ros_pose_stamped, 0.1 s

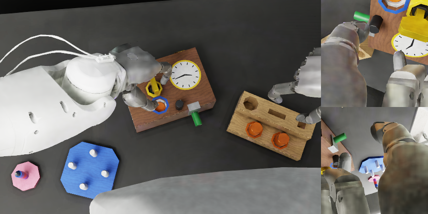R 363 -234 210, -11 13 -98, -77 -64 0, 40, tips -50 -73 198, -47 -119 197, -22 -77 97, -3 -81 92, 17 -86 82. L 442 21 147, -17 -20 -97, 90 -43 -6, 42, tips -47 76 197, -45 127 197, -17 81 98, 1 83 91, 21 85 83. Camera 196 38 899, 27 -3 -96, -10 -99 0
right_pose: {position: {x: 0.3633, y: -0.2344, z: 0.2101}, orientation: {x: -0.903, y: 0.421, z: 0.079, w: 0.037}}
right_gripper: {position: 0.0401}
right_thumb: {thumb_x: -0.0503, thumb_y: -0.0729, thumb_z: 0.1977}
right_index: {index_x: -0.0473, index_y: -0.1193, index_z: 0.1968}
right_middle: {middle_x: -0.0220, middle_y: -0.0770, middle_z: 0.0966}
right_ring: {ring_x: -0.0027, ring_y: -0.0807, ring_z: 0.0915}
right_little: {little_x: 0.0170, little_y: -0.0862, little_z: 0.0825}
left_pose: {position: {x: 0.4420, y: 0.0209, z: 0.1466}, orientation: {x: 0.837, y: 0.531, z: -0.125, w: 0.042}}
left_gripper: {position: 0.0424}
left_thumb: {thumb_x: -0.0472, thumb_y: 0.0761, thumb_z: 0.1967}
left_index: {index_x: -0.0450, index_y: 0.1273, index_z: 0.1967}
left_middle: {middle_x: -0.0174, middle_y: 0.0805, middle_z: 0.0982}
left_ring: {ring_x: 0.0010, ring_y: 0.0826, ring_z: 0.0913}
left_little: {little_x: 0.0213, little_y: 0.0849, little_z: 0.0834}

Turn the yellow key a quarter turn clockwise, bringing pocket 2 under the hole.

right_pose: {position: {x: 0.3634, y: -0.2344, z: 0.2101}, orientation: {x: -0.903, y: 0.421, z: 0.079, w: 0.037}}
right_gripper: {position: 0.0421}
right_thumb: {thumb_x: -0.0499, thumb_y: -0.0737, thumb_z: 0.1975}
right_index: {index_x: -0.0472, index_y: -0.1191, index_z: 0.1967}
right_ring: {ring_x: -0.0028, ring_y: -0.0808, ring_z: 0.0914}
left_pose: {position: {x: 0.4531, y: 0.0236, z: 0.1518}, orientation: {x: 0.784, y: 0.614, z: -0.086, w: -0.016}}
left_gripper: {position: 0.0544}
left_thumb: {thumb_x: -0.0487, thumb_y: 0.0730, thumb_z: 0.1974}
left_index: {index_x: -0.0466, index_y: 0.1313, index_z: 0.1973}
left_middle: {middle_x: -0.0175, middle_y: 0.0806, middle_z: 0.0981}
